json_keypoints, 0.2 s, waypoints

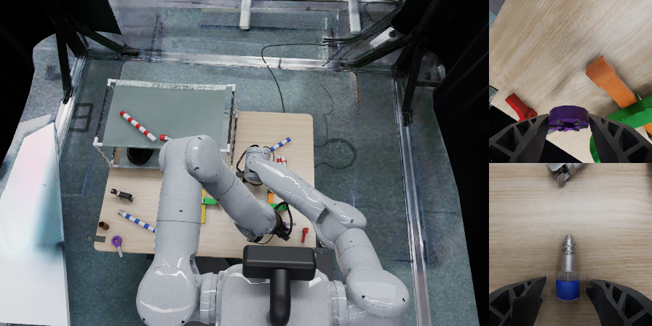R 432 34 22, 14 -1 -99, -6 -100 0, 42. L 268 -55 67, 18 -35 -92, 72 69 -13, 34. Camera -23 53 1304, 38 2 -92, 5 -100 0
{"right": {"points": [415.5, 35.7, 140.7, 433.7, 65.5, 21.7, 430.1, 3.3, 22.0]}, "left": {"points": [247.0, -12.6, 177.2, 287.6, -36.6, 63.6, 249.2, -73.5, 70.4]}}

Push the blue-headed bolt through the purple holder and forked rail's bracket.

{"right": {"points": [415.1, 35.7, 138.1, 433.0, 65.1, 19.0, 429.8, 2.8, 19.4]}, "left": {"points": [247.0, -12.5, 177.3, 283.0, -41.0, 64.6, 253.9, -69.0, 69.7]}}
